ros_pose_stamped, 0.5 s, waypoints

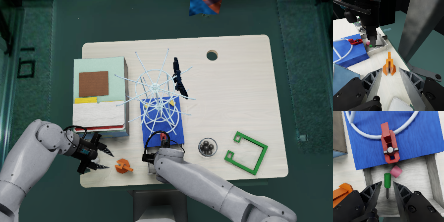R 239 -15 25, 16 13 -98, -16 -98 -16, 26. L 232 165 93, -29 -64 -71, -91 41 0, 39. Camera 149 -38 1163, 23 -1 -97, -5 -100 0
right_pose: {position: {x: 0.2391, y: -0.0148, z: 0.0251}, orientation: {x: -0.991, y: 0.085, z: -0.076, w: 0.072}}
right_gripper: {position: 0.0261}
left_pose: {position: {x: 0.2315, y: 0.1649, z: 0.0930}, orientation: {x: 0.502, y: -0.776, z: 0.206, w: 0.322}}
left_gripper: {position: 0.0389}

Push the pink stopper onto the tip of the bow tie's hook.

right_pose: {position: {x: 0.2399, y: -0.0142, z: 0.0238}, orientation: {x: -0.991, y: 0.082, z: -0.078, w: 0.071}}
right_gripper: {position: 0.0000}
left_pose: {position: {x: 0.2315, y: 0.1648, z: 0.0929}, orientation: {x: 0.502, y: -0.776, z: 0.205, w: 0.322}}
left_gripper: {position: 0.0397}
